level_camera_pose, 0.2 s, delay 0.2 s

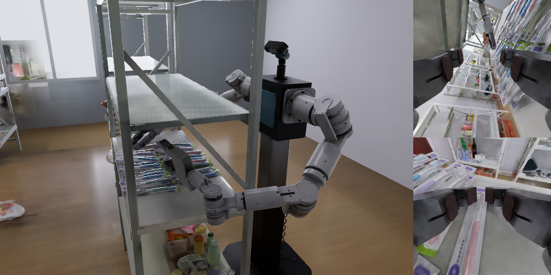R -461 713 1772, -67 56 -49, -59 1 81, 21. L -196 551 1304, -49 4 87, 21 97 7, 102. Camera 733, 0 34 94, 100 0 0
R385678693433556451441501581021 L451638576451504587521597507102

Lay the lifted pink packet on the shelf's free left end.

R374667688428548449442500581020
